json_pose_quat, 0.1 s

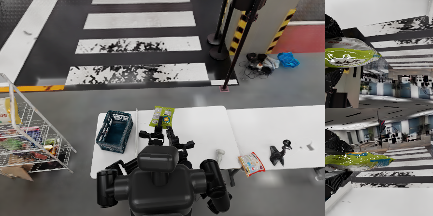R 471 -84 264, 94 21 -28, -30 8 -95, 30. L 570 -41 243, 92 -23 -30, 30 -7 95, 49. Camera -190 -1 1524, 56 -4 -83, -8 -100 -1
{"right": {"position": [0.471, -0.084, 0.264], "rotation": [0.496, -0.587, 0.542, -0.340], "gripper": 0.030}, "left": {"position": [0.570, -0.041, 0.243], "rotation": [0.466, 0.637, 0.497, 0.361], "gripper": 0.049}}

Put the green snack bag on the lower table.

{"right": {"position": [0.476, -0.082, 0.262], "gripper": 0.015}, "left": {"rotation": [0.466, 0.636, 0.497, 0.362], "gripper": 0.045}}
